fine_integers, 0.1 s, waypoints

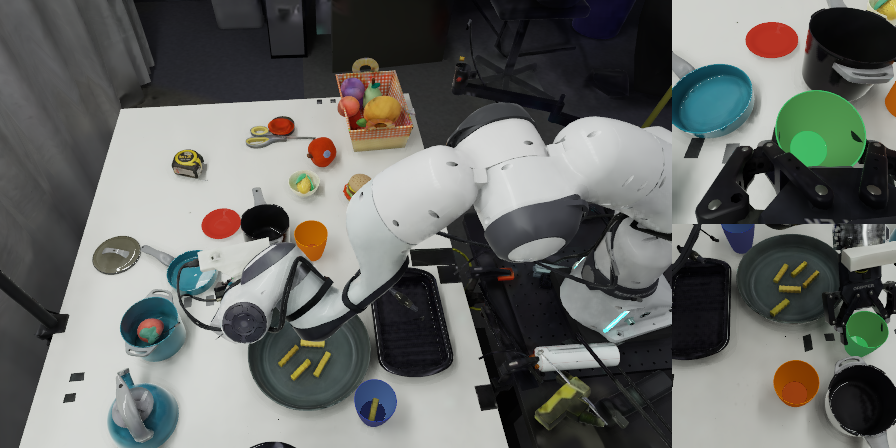R 716 -142 47, 8 -70 -71, -99 -14 3, 73. Camera 584 453 974, -6 -62 -78, -100 9 0
71563,-14207,4712,19046,-16329,7491,7325

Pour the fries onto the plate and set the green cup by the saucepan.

71900,-13858,4620,18898,-16615,7747,3359
